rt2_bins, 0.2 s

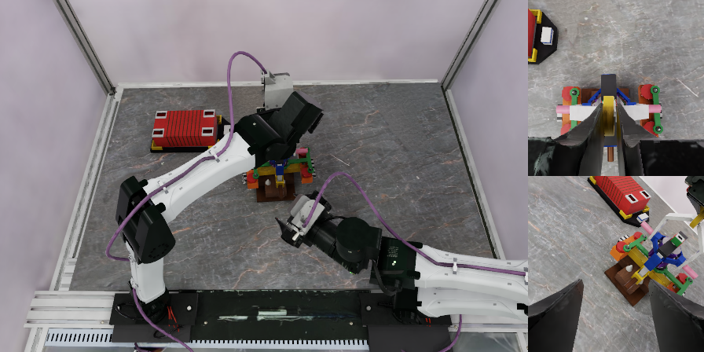R 164 -21 241, 67 73 -13, 73 -60 33, 60. L 372 -3 250, 85 4 -53, 7 -100 5, 9. Camera -172 6 956, 50 3 -86, 1 -100 -3

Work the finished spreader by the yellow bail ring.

0 128 128 128 128 128 128 72 128 128 127 129 129 128 255
